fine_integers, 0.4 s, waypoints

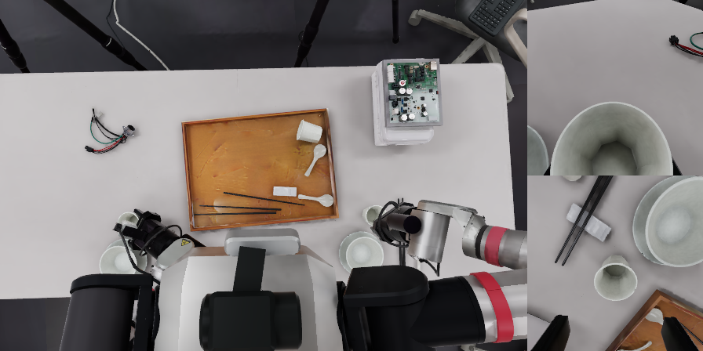R 104 -365 155, 0 0 -100, -54 84 0, 79. L 101 382 42, 40 78 -48, 89 -46 0, 58. Camera 187 -27 1106, 5 0 -100, -2 -100 0
10378,-36516,15488,-8871,30133,18,7885,10125,38207,4216,-19909,-12097,-11743,5818

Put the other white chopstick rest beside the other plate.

10367,-36518,15485,-8880,30128,24,7952,10163,38184,4223,-19854,-12154,-11716,7320
